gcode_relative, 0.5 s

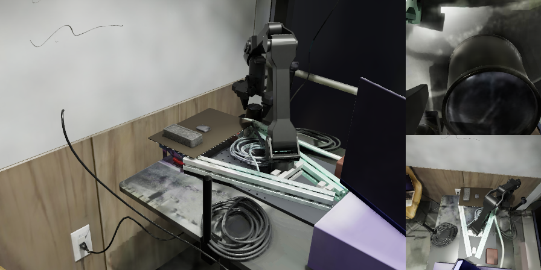R 270 -229 52, -1 1 -100, 100 -9 -1, 86. Camera -514 864 698, 60 -63 -49, -72 -69 0

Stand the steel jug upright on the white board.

G91 G1 X-0.1 Y0.0 Z-0.7 A0.1 B0.0 C0.1 S45.8
